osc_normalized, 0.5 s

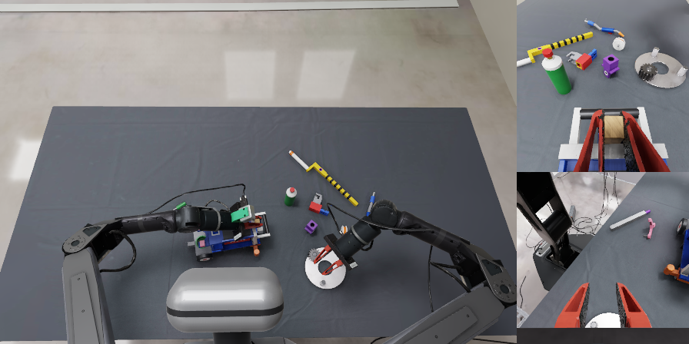R 258 -227 226, -42 61 -67, 85 52 -6, 32. L 417 -57 150, 12 -86 -50, -99 -14 -1, 14. Camera 65 -30 1208, 45 -3 -89, -3 -100 2

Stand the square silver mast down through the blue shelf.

[0.000, 0.000, 0.000, 0.000, 0.000, 0.000, 0.34, 0.004, 0.011, -0.015, -0.004, 0.000, 0.002, 0.24]
